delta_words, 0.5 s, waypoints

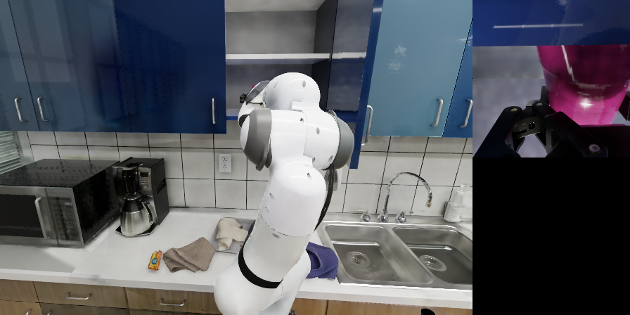R 101 45 1140, 18 -24 95, -98 -2 18, 69. Camera 781, 0 29 96, 100 0 0

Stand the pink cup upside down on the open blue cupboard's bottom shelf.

R left 5 down 6 away 15 ccw 1 tipright 1 open 1
